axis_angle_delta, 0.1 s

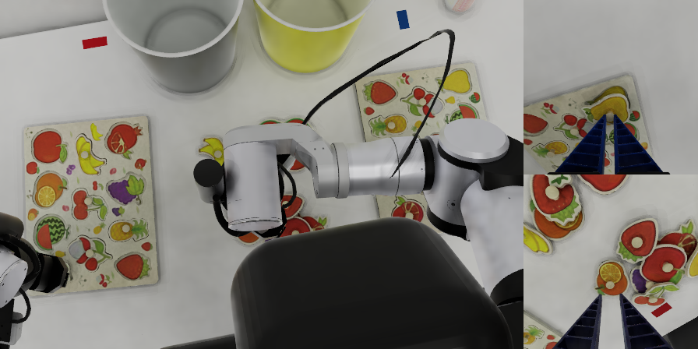R 256 23 47, 1 0 -100, -70 -71 -1, 25. L 244 363 39, -2 0 -100, 38 92 0, 11. Camera 104 31 1112, 21 -4 -98, -20 -98 0

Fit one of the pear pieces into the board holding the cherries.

right position: -0.1 0.2 -0.4; rotation: -0.44 -0.04 -0.90 1.0; gripper: 2.5
left position: -0.1 0.2 -0.4; rotation: 0.00 0.00 1.00 8.3; gripper: 0.0
